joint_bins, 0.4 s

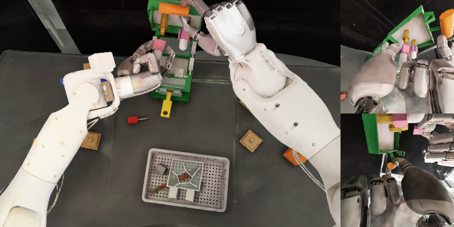R joints 86 -30 -1 65 -95 -43 6, 651 -12 379, 63 72 -30, -49 7 -87, 19, tips -46 -79 197, -44 -106 196, -25 -77 96, -5 -80 91, 13 -87 82. L joints 53 -26 48 74 114 -46 -4, 625 45 275, 94 -34 4, -34 -94 6, 26, tips -45 78 195, -44 113 195, -25 77 98, -4 79 93, 14 85 83. Camera 237 13 950, 30 0 -95, 1 -100 0

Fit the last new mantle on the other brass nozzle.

128 128 128 128 128 128 128 0 128 128 128 128 128 128 128 128 128 128 128 128 128 128 128 139 124 112 122 136 134 121 29 128 128 128 128 128 128 128 128 128 128 128 128 128 128 128
